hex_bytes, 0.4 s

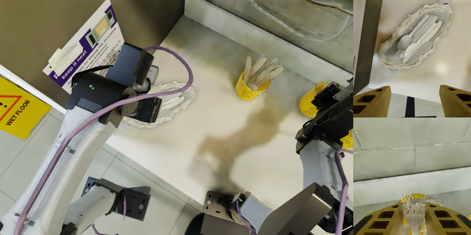R 471 584 251, 62 34 71, 76 0 -65, 23. L -84 561 197, 9 95 28, 95 0 -30, 55. Camera 760, 1 96 28, 100 -1 0

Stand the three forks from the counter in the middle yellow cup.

76880282D8007F7801D3B8008008008008008006AF
